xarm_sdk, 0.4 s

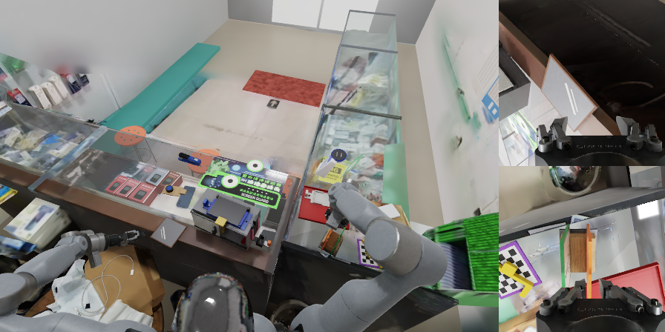R 434 -443 163, 19 -15 -97, 62 79 0, 19. L 502 389 36, 46 -61 -64, 3 73 -68, 69. Camera -105 -49 1154, 67 -5 -74, -6 -100 1
right.set_servo_cartesian([434.0, -442.6, 162.8, -179.8, 14.2, 141.8])
right.set_gripper_position(158)
left.set_servo_cartesian([502.4, 389.4, 36.2, -133.3, 20.7, -161.7])
left.set_gripper_position(573)

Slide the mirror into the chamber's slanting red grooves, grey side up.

right.set_servo_cartesian([434.2, -442.8, 162.9, -179.8, 14.3, 141.7])
right.set_gripper_position(167)
left.set_servo_cartesian([462.0, 367.3, 11.4, -108.6, 11.5, -143.7])
left.set_gripper_position(581)
